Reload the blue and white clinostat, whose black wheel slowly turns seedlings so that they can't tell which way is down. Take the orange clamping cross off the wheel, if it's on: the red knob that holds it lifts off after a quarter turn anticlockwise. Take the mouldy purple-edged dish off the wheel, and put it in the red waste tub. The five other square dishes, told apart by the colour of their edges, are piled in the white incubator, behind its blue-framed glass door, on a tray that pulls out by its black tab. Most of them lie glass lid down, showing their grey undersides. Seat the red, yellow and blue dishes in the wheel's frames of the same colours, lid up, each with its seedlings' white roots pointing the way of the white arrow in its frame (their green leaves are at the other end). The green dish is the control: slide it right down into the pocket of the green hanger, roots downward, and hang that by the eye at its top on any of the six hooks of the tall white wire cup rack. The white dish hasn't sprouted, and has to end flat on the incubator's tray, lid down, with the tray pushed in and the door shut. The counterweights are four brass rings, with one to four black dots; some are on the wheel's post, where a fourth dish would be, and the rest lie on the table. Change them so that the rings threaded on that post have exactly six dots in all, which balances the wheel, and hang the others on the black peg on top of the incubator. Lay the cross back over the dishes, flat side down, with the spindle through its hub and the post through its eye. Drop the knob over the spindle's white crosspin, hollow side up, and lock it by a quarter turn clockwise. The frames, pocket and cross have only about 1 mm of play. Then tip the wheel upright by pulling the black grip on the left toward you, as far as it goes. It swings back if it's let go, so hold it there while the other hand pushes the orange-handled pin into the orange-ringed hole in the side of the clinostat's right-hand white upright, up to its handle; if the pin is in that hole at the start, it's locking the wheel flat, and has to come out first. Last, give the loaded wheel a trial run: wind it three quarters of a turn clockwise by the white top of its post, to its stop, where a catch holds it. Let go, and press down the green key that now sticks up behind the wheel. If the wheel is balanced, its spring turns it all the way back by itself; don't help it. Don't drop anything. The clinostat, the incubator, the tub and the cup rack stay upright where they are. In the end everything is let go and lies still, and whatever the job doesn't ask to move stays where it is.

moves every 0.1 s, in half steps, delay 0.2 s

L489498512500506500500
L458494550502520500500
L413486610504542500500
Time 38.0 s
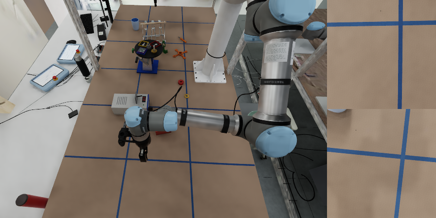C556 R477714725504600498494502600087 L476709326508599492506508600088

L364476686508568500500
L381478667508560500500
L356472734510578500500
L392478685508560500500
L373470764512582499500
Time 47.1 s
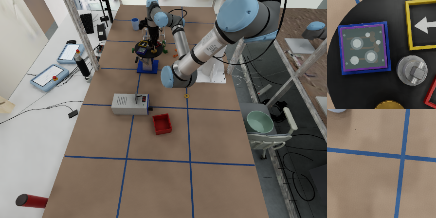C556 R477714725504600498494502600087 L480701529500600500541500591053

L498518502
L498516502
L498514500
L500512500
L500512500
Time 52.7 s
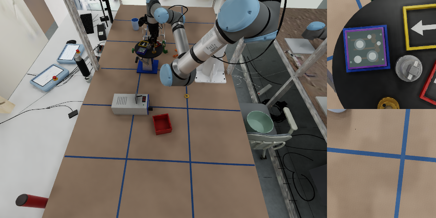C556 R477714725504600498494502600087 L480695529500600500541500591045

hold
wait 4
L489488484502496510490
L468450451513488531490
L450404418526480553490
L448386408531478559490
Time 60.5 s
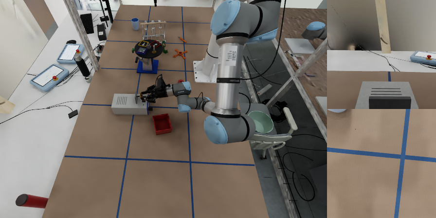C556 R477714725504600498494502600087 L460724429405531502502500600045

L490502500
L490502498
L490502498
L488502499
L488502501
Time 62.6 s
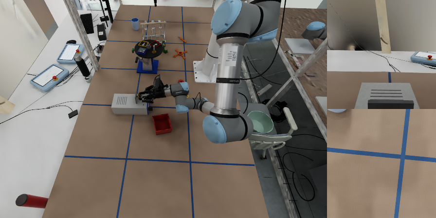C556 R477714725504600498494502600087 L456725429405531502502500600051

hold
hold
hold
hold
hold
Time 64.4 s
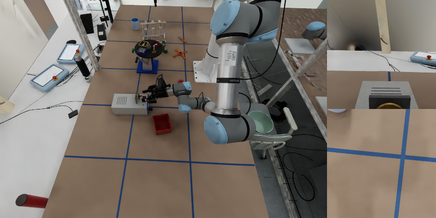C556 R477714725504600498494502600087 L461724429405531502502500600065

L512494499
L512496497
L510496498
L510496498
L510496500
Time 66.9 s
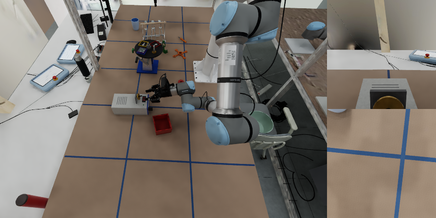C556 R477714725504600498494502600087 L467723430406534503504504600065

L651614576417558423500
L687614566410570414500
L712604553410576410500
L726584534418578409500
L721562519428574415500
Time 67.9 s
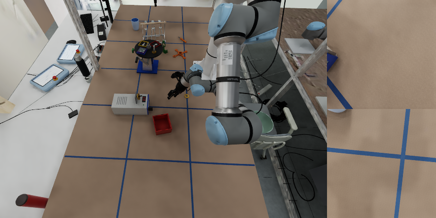C556 R477714725504600498494502600087 L516747443459591499576535555065

L516502499496504494500
L508502500
hold
hold
hold
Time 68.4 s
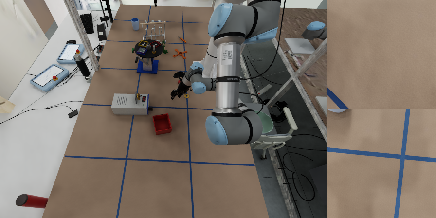C556 R477714725504600498494502600087 L520747443463593497580533550065

hold
hold
hold
hold
hold
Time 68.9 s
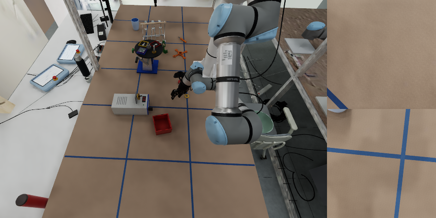C556 R477714725504600498494502600087 L520747443464593497580533550065

L514504501500506494500
L554518504495522478500
L606530506492542456500
L652536506491560440500
L672532507493568432500
L656522505495562440500
L614512503498544456500
L572504501499528472500
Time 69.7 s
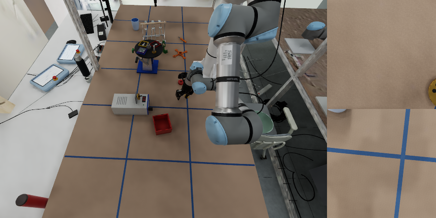C556 R477714725504600498494502600087 L538752444488599500596512527065

L538500498499514484500
L518500497500506492500
L508500498
hold
hold
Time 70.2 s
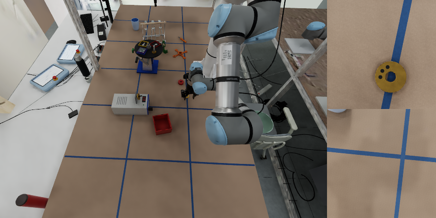C556 R477714725504600498494502600087 L547753445500600500599500515065

hold
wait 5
L499504512
L497508522
L495510530
L494514538
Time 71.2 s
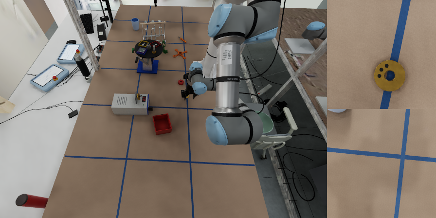C556 R477714725504600498494502600087 L547753445500600500599500516065

L494516542
L494516540
L494516540
L494514538
L494514536
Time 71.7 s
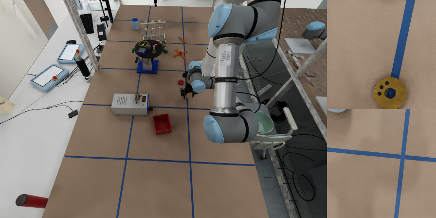C556 R477714725504600498494502600087 L546755451500600500599500516065

L495512532
L497516524
L499520516
L500518510
L500520504
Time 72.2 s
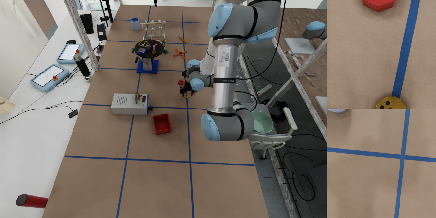C556 R477714725504600498494502600087 L545757455500600500599500516065

L502518504
L502518502
L502514502
L502510502
L502506502
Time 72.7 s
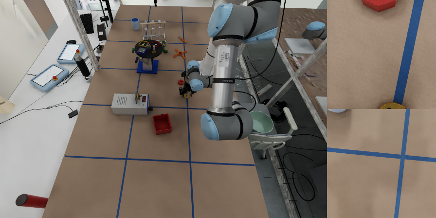C556 R477714725504600498494502600087 L545759456500600500599500516065

L504504502
L504502502500502500460
L504502502500502500460
L502500502500502500460
hold
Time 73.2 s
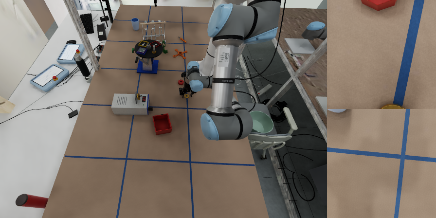C556 R477714725504600498494502600087 L545760456500600500599500515065

L500500500500500500460
L500500500500500500461
L498500500500500500461
L498500500500500500461
hold
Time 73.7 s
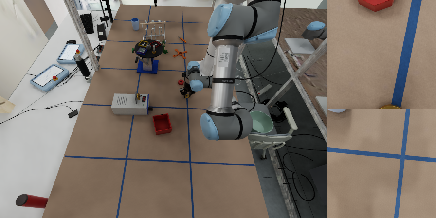C556 R477714725504600498494502600087 L545760456500600500599500515040

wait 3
L500488498
L500476498
L500464500
L500462500
L500472500
L502480500
L502488498
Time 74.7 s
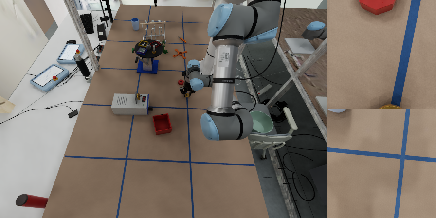C556 R477714725504600498494502600087 L545757456500600500599500515040

L502494498
hold
hold
hold
hold
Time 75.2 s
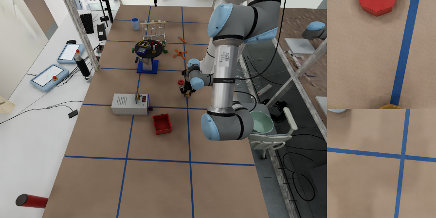C556 R477714725504600498494502600087 L545755456500600500599500515040

L494498510500498500490
L475490535500494500490
L445478572498486502490
L409456614498478502490
L374428649496470504490
L344392681496464504490
L370406646498470504490
L356374654498466504490
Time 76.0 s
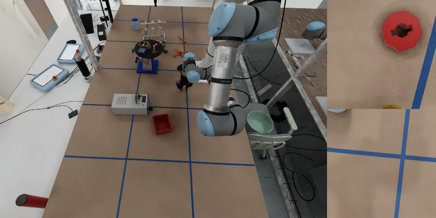C556 R477714725504600498494502600087 L534749471499600499597501524040

L351342658500464504490
L379366625500472504490
L373334629500468504490
L377314623500468504490
L404350594500474502490
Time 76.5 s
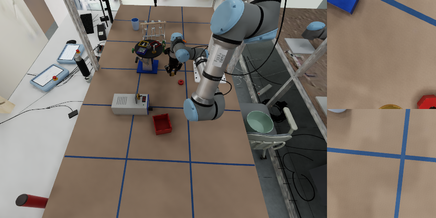C556 R477714725504600498494502600087 L513729493497600498591503540040

L410340588500474502490
L425350573500478502490
L440372559500482502490
L458408542500488502490
L475442525500492502490
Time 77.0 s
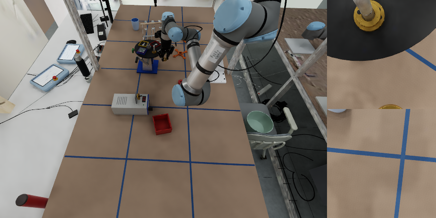C556 R477714725504600498494502600087 L499706507496600498585505552040

L485468515
L492484506
L494492504
L496496502
hold
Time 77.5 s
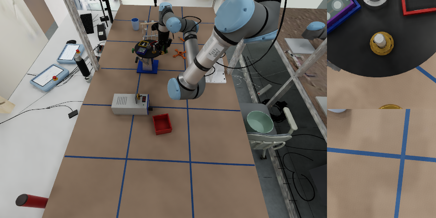C556 R477714725504600498494502600087 L496699510495600498583505555040

hold
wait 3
L481490525502492496490
L441464571504478492490
L422446593506470490490
L429452583506474492490
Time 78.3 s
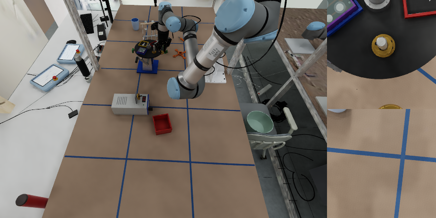C556 R477714725504600498494502600087 L494698512496600498582504557040

L451462560504482494490
L471478533502490496490
L487488517
L494494508
L498498504
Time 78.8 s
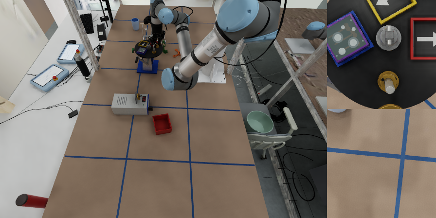C556 R477714725504600498494502600087 L486692522500600500576500565040

hold
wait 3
L494502504
L490504510
L487506517
L487504517
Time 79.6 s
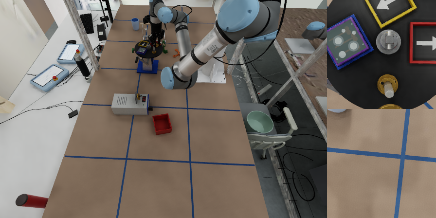C556 R477714725504600498494502600087 L485692523500600500575500566040

L485504517
L487504517
L487506517
L487506517
L487504517
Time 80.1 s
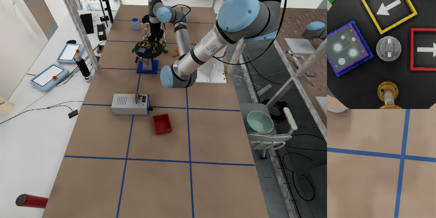C556 R477714725504600498494502600087 L483693525500600500575500566040

L491504512
L492506508
L496508506
L498510504
L498510502
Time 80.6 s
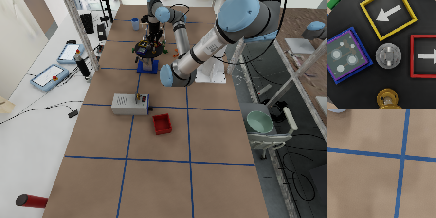C556 R477714725504600498494502600087 L482694527500600500575500566040

L500508502
L500508500
L502508500
L502510500
L502510500
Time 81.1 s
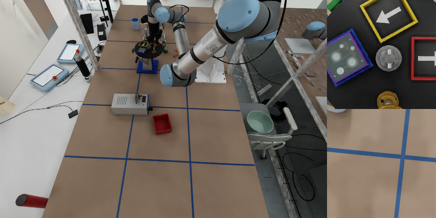C556 R477714725504600498494502600087 L481694527500600500575500566040

L502510500
L502508500
L502508500
L500506500
L500508500
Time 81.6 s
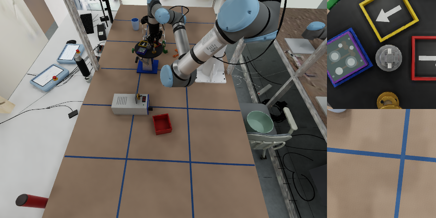C556 R477714725504600498494502600087 L482696527500600500575500566040

L500508500
L500506500
L502506500
L502506500
L502506500
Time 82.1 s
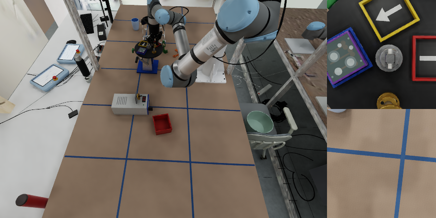C556 R477714725504600498494502600087 L482696527500600500575500566040

L500506500
L500508500
L500506500
L500504500
hold
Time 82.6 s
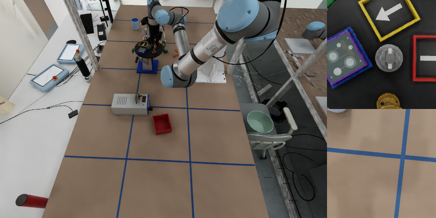C556 R477714725504600498494502600087 L482697527500600500575500566040

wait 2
L502512500
L502524500
L502534500
L502542500
L500546500
L500546500
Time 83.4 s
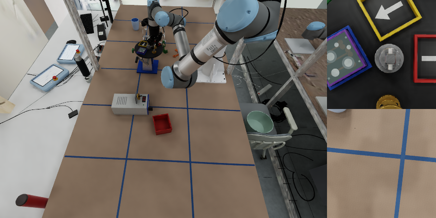C556 R477714725504600498494502600087 L482700527500600500575500566040

L500536500
L500526500500500500514
L500516500500500500514
L500508500500500500514
L500504500500500500514
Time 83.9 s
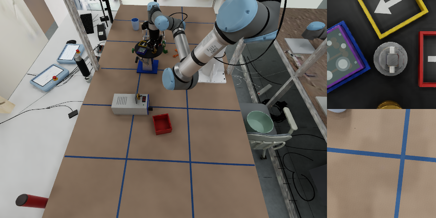C556 R477714725504600498494502600087 L482706527500600500575500566040

L500500500500500500510
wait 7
L504488498
L506476494
L506476496
L510472490
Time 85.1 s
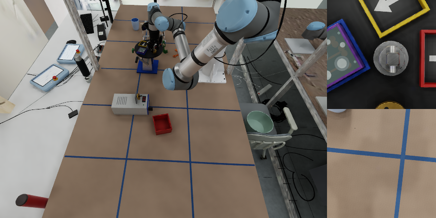C556 R477714725504600498494502600087 L482706527500600500575500566054

L511468484
L513470483
L515470477
L517470475
L517474477
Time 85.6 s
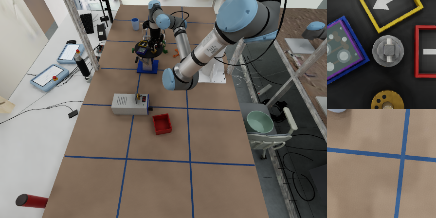C556 R477714725504600498494502600087 L484702525500600500575500566054

L511480482
L507486488
L502492492
L500496496
L498498496
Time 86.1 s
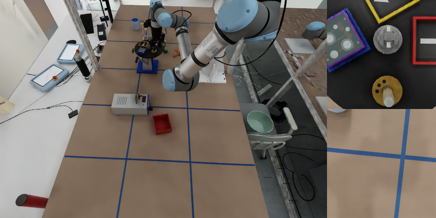C556 R477714725504600498494502600087 L486699523500600500575500566054

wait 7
L498500502500504500500
L492498500500516500500
L482494497500530500500
L472490493500548500500
L462486492500564500500
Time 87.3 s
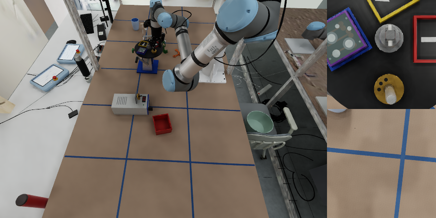C556 R477714725504600498494502600087 L485698522500600500578500563054

L456484490500576500500
L452482490500580500500
L452484490500578500500
L458484490500570500500
L468488493500554500500
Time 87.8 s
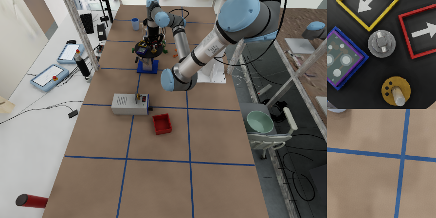C556 R477714725504600498494502600087 L479696520500600499595500532054

L478490495502536500500
L488494499502522500500
L492496500502510500500
L496498500
hold
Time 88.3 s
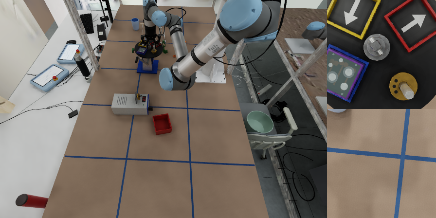C556 R477714725504600498494502600087 L475695519500600500600500509054

hold
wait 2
L494502502498504500500
L478500505498512500500
L456498510498524500500
L431494515500538500500
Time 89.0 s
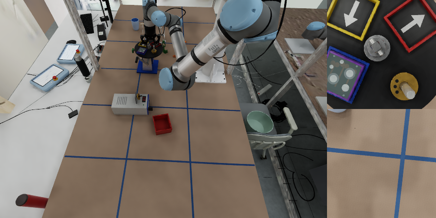C556 R477714725504600498494502600087 L475695519500600500600500508054

L411492518500550500500
L397488518500556500500
L395486516500558500500
L402486512502552500500
L424488509502542500500
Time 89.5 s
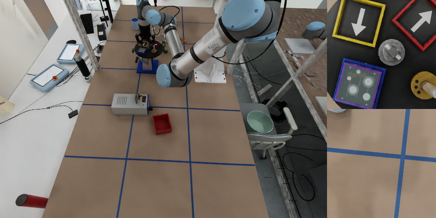C556 R477714725504600498494502600087 L463695521500600499599499485054

L448490506502528500500
L470492505500518500500
L484494505500510500500
L494496504
L498496504
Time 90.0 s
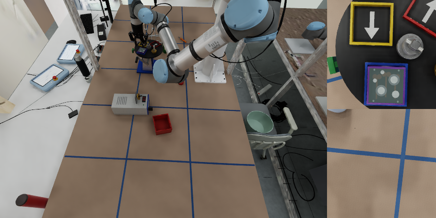C556 R477714725504600498494502600087 L454694522501600500595499468054

L500496504
L500496504
hold
hold
hold
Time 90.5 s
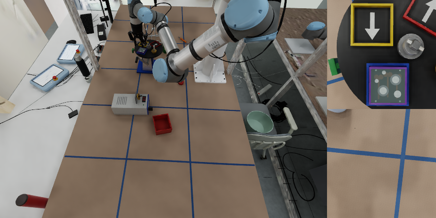C556 R477714725504600498494502600087 L453693522501600500594499467054

hold
hold
L502510506500498500515
L505520512500498500515
L507528520500500500515
L509528522500500500515
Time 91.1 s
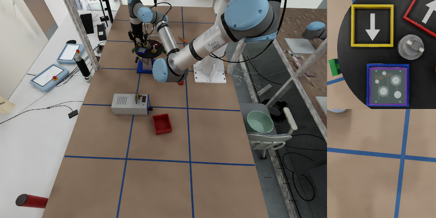C556 R477714725504600498494502600087 L453693522501600500595499468054

L511532526
L511534526
L511536530
L511530524
L511532526
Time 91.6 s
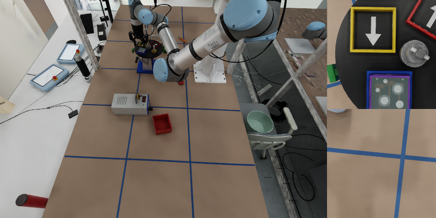C556 R477714725504600498494502600087 L454698525500600500595499468069

L511534526
L511536530
L511532526
L509532520
L507534512
